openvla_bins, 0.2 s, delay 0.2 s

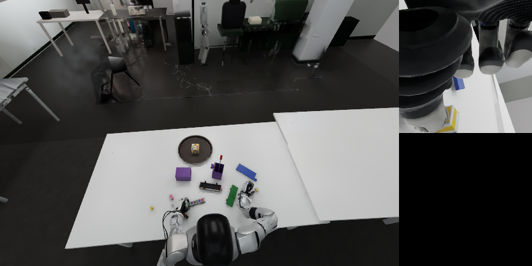R 344 364 1045, 86 24 44, 11 76 -64, 25, tips -7 -81 131, -8 -119 131, 4 -79 86, 19 -84 84, 33 -87 74. L -65 440 995, 56 36 74, -29 -75 59, 18, tips -10 82 132, -13 113 133, -1 79 85, 14 83 83, 28 83 77. Camera 1062, -2 -64 -77

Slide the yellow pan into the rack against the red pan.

130 129 129 128 128 128 87 128 128 128 128 128 128 128 128 128 128 128 128 128 128 128 128 128 128 128 128 128 0 128 128 128 128 128 128 128 128 128 128 128 128 128 128 128
